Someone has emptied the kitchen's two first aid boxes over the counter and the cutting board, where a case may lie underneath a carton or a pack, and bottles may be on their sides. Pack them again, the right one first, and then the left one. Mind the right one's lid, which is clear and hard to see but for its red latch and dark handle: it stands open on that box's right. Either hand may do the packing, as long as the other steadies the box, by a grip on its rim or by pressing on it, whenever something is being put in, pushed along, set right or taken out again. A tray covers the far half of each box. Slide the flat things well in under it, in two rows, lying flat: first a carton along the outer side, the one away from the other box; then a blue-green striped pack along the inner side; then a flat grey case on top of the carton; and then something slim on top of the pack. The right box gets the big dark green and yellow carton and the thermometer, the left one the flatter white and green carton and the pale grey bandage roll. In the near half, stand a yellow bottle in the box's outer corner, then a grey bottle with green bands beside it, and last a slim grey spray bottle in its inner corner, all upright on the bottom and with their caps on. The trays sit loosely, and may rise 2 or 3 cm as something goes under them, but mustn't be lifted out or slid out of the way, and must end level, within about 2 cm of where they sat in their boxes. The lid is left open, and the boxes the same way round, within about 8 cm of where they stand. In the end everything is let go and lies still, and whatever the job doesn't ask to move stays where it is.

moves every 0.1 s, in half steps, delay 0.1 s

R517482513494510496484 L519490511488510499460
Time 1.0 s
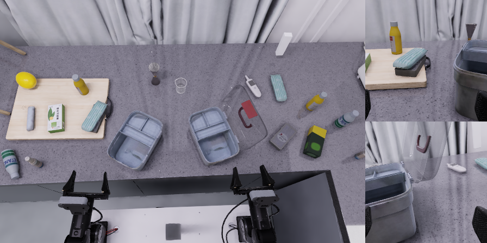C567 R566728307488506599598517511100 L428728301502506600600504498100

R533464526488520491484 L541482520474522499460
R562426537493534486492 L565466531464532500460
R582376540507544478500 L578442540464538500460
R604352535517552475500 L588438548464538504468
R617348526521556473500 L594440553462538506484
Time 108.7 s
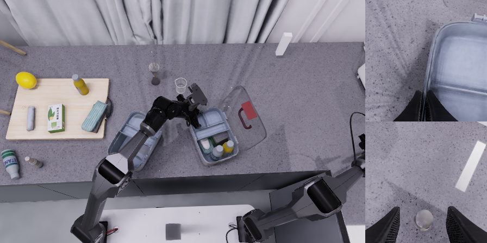C567 R688729326556577532550499414045 L524732361552580530549500413004

R502508500 L500504498
R502506500 L500504498
R500506500 L500504498
R500504500 L500504498
L500504498
L500504498
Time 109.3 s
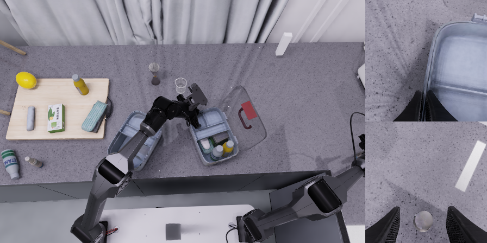C567 R688730326556577531550499414045 L524732361552580530549500413004

L500504498
L500504498
R500500500500500500460 L500504498
R500502500500500500460 L500504498
R500500500500500500469 L500504498
R500500500500500500484 L500504498
R500500500500500500485 L500504498
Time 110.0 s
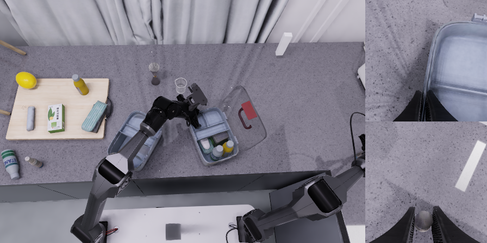C567 R688730326556577531550499414016 L524732361552580530549500413004

R500500500500500500485 L500504498
R496480500 L500504498
R492458500 L500504498
R460428502502498502490 L500504498
R428406504 L500504498
R391390509508496502490 L500504498
R371380512512496503490 L500504498
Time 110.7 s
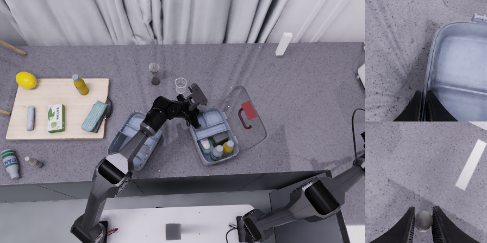C567 R683720326555577532551500414016 L524732361552580530549500413004

R359390511516498503490 L500504498
R353408507518498507490 L500504498
R351424507523500511490 L500504498
R351432507525500513490 L500504498
R349438509531500516490 L500504498
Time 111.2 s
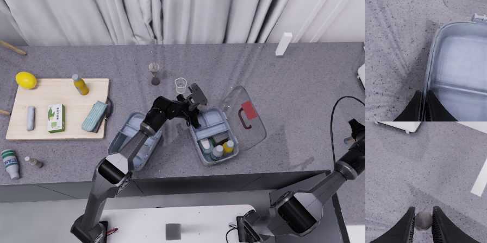C567 R655696329554572544554511416016 L524732361552580530549500413004

R349442511533498518490 L500504498
R349450511535496522490 L500504498
R349456511537496526490 L500504498
R349464511538492532490 L500504498
R349470513538490536490 L500504498
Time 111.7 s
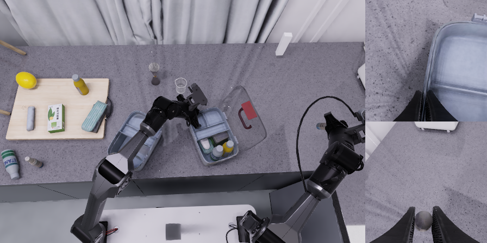C567 R623679329546561564553538425016 L524732361552580530549500413004

R347480513532482540490 L500504498
R345488512528478543490 L500504498
R343502510518470543490 L500504498
R343514510512464543490 L500504498
R345536506497454528490 L500504498
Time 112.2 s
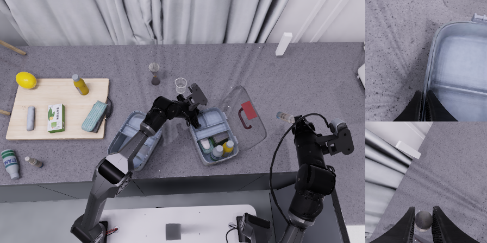C567 R589670328520550584550569447016 L524732361552580530549500413004

R347554507485448513490 L500504498
R358574503474442491490 L500504498
R372590502471438471490 L500504498
R384604500470436450490 L500504498
R392612499475432435490 L500504498
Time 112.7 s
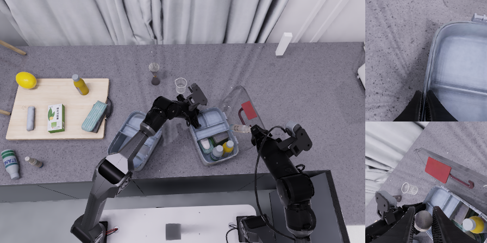C567 R557678324483556581566567467016 L524732361552580530549500413004

R404616499480432421490 L500504498
R412618500486432415490 L500504498
R428612506492442416490 L500504498
R440604507496448418490 L500504498
R457582510499460432490 L500504498
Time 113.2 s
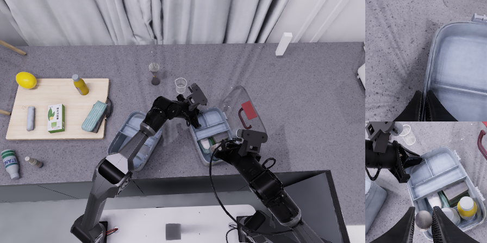C567 R538694318475570567595530505016 L524732361552580530549500413004

R471568511501470442490 L500504498
R485552513500484458490 L500504498
R497540514500494468490 L500504498
R503534516497500476490 L500504498
R505534516497502478490 L500504498
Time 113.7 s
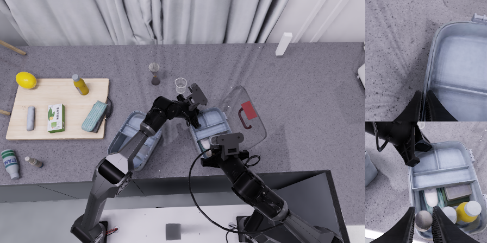C567 R532700318478573564597510523016 L524732361552580530549500413004

R505534516497502478490 L500504498
R505534516497504478490 L500504498
R505528512497502482490 L500504498
R506516506498502490490 L500504498
R504506502 L500504498
